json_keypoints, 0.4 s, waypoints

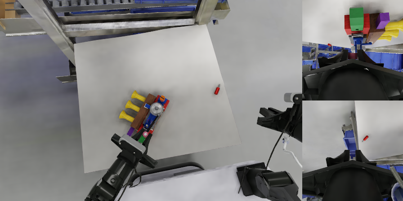R 219 -301 164, 57 2 -82, 14 98 12, 13. L 228 87 92, 63 -60 -49, 69 72 1, 18. Camera 161 84 750, 27 -6 -96, -19 -98 1
{"right": {"points": [150.7, -303.8, 262.7, 217.0, -317.8, 162.3, 221.8, -285.0, 166.4]}, "left": {"points": [151.9, 159.4, 150.6, 241.0, 100.8, 92.5, 214.9, 73.6, 92.1]}}

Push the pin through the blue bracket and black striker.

{"right": {"points": [147.7, -314.6, 250.4, 212.3, -336.1, 150.2, 216.1, -304.1, 151.0]}, "left": {"points": [154.2, 164.8, 153.6, 243.2, 99.4, 105.5, 230.0, 84.3, 105.9]}}
